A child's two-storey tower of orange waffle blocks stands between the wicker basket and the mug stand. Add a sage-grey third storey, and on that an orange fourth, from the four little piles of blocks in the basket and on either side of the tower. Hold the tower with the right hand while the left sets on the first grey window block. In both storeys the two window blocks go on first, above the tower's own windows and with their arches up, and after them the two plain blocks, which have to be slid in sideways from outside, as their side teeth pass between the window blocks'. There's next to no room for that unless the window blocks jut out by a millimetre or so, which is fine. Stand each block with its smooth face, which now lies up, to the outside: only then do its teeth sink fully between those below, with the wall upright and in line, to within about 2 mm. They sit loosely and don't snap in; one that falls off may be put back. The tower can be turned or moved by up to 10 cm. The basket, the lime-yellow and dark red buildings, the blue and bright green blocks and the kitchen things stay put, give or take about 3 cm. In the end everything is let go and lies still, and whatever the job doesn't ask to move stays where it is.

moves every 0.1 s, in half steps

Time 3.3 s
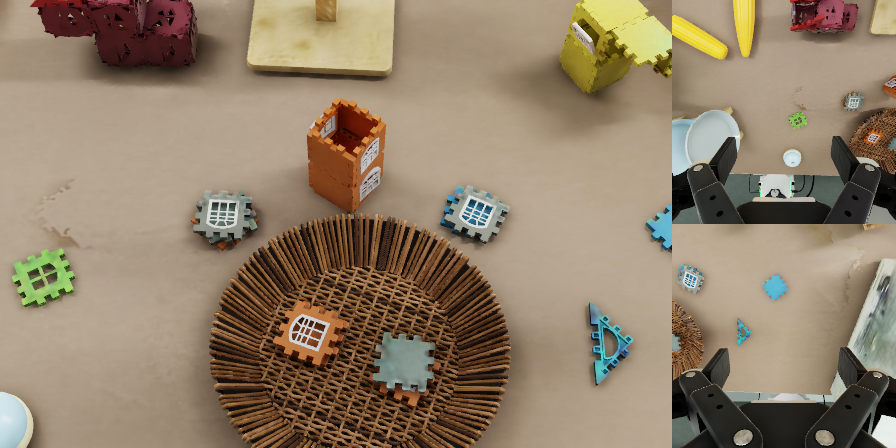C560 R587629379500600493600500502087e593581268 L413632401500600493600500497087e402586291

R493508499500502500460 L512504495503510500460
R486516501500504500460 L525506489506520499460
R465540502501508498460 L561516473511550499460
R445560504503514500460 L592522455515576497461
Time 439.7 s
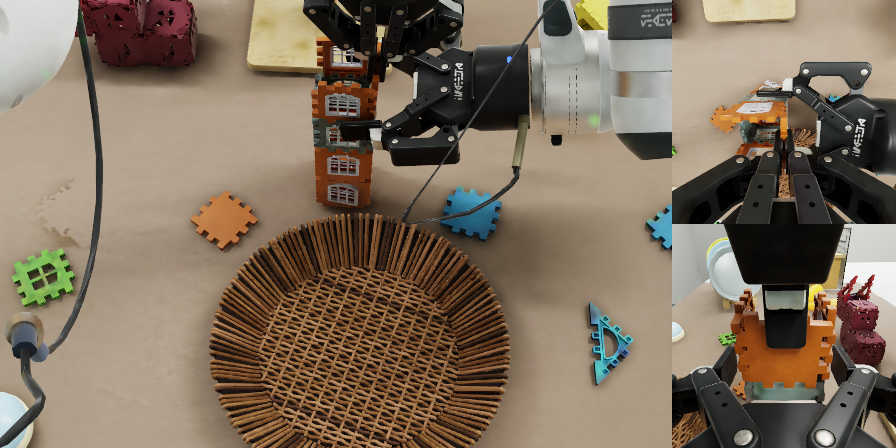C560 R495677392402517508508499600074e589593297 L505670391496600501599504491006e425597303

R501498498500498500492
hold
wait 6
R500500497498498499493
R500500497497500500493
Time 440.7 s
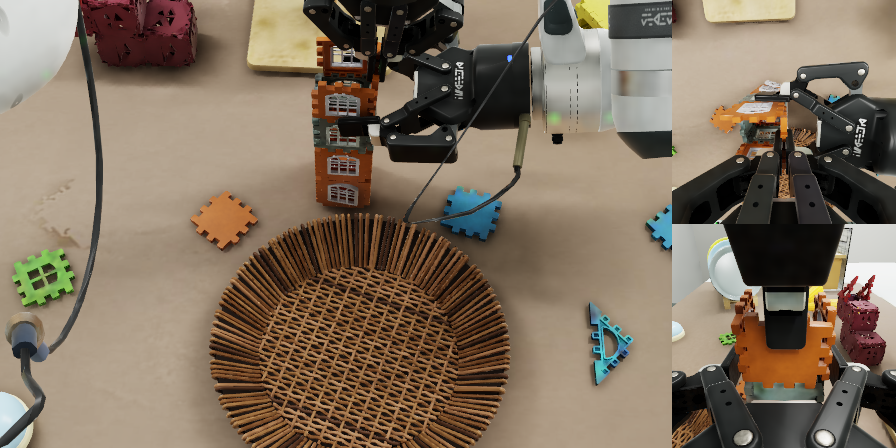C560 R496677392402517507507499600066e589593297 L505670391496600501599504491006e425597303

R500498497497500500493
R500498500
R500500500
hold
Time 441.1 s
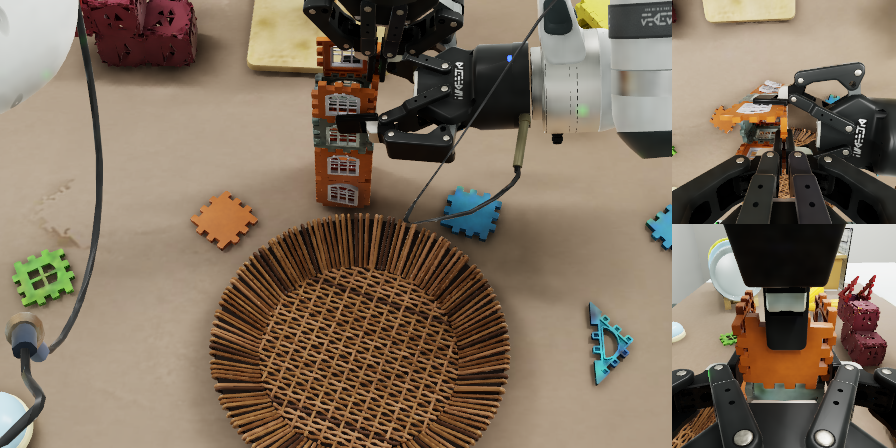C560 R496677392402517507507499600062e589593297 L505670391496600501599504491006e425597303

hold
hold
hold
hold
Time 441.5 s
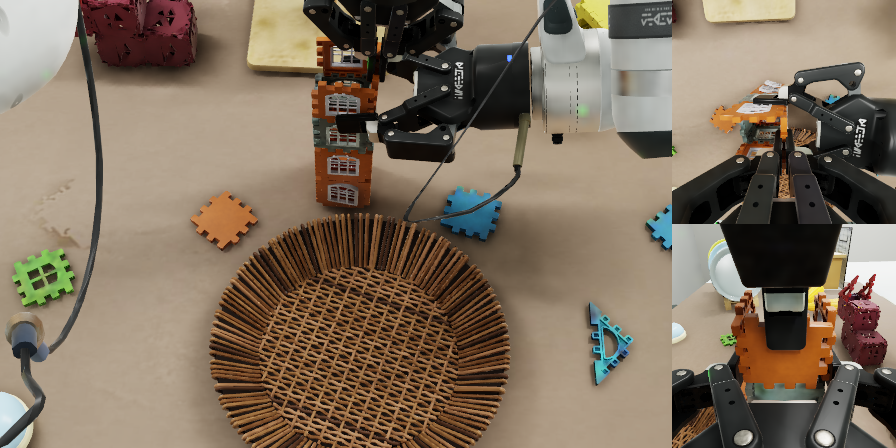C560 R496677392402517507507500600062e589593297 L505670391496600501599504491006e425597303

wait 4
R500500500500500500494
R500500500500500500494
R500500500500500500494
hold
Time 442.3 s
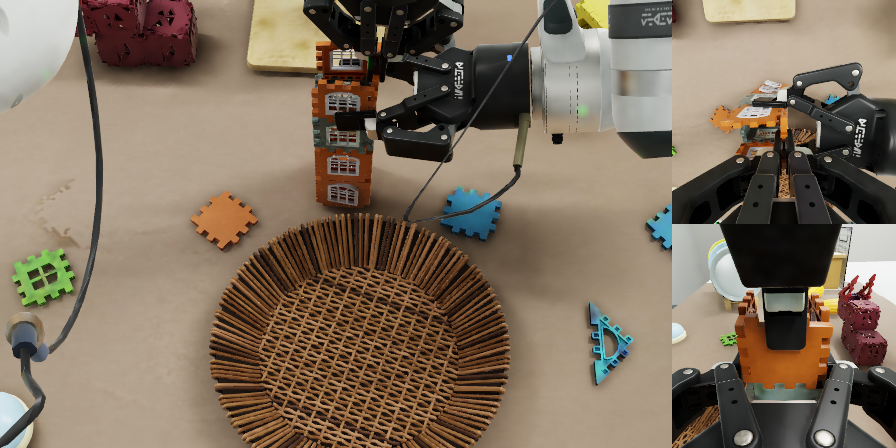C560 R496677392402517507507500600057e589593297 L505670391496600501599504491006e425597303

hold
hold
hold
hold
hold
hold
hold
hold
hold
hold
hold
L499500502
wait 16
L499500502500500500514
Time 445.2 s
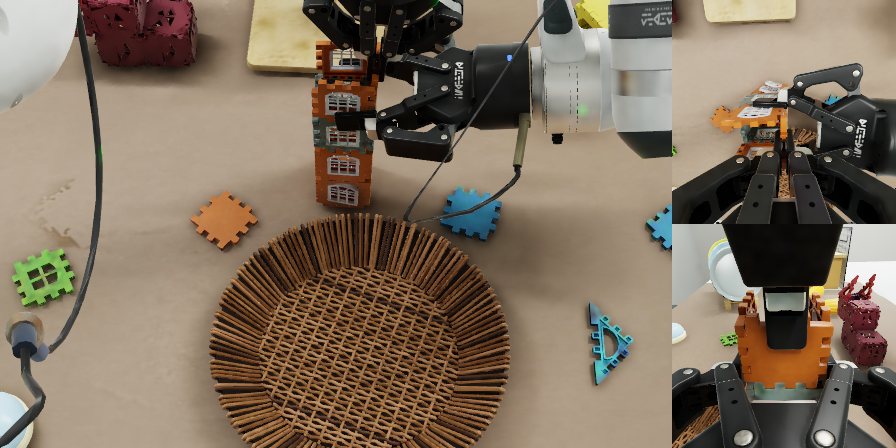C560 R496677392402517507507500600057e589593297 L505670391496600501600504491006e425597303

L499500502500500500514
L499500502500500500514
hold
hold
